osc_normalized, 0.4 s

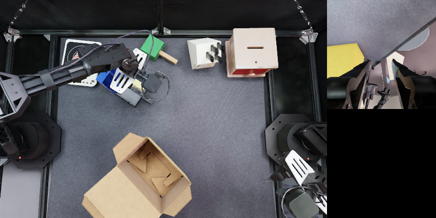R -120 -305 229, -28 38 -88, -81 -58 0, 34. L 219 111 79, -3 2 -100, 86 -51 -3, 35. Camera -3 -1 857, 14 0 -99, 0 -100 0

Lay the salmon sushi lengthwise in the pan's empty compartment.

[0.000, 0.000, 0.000, 0.000, 0.000, 0.000, -0.25, 0.089, 0.204, 0.278, -0.037, 0.001, 0.442, -0.47]
